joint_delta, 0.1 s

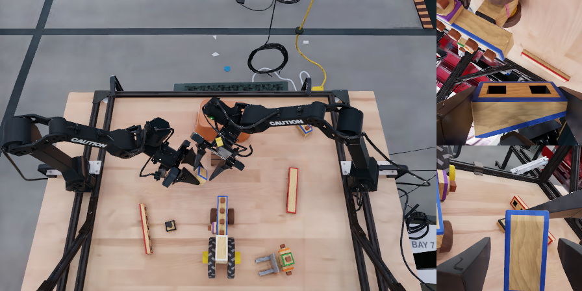R joints -17 121 85 -14 -61 -73, -1 52 157, -74 56 -37, 40 81 42, 53. L joints 14 86 34 21 36 164, -6 69 143, -40 -82 -41, 83 -14 -54, 63. Camera -298 -4 1021, 41 1 -91, 0 -100 -1

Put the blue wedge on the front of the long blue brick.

R510510501525506524499 L500500500500500500459
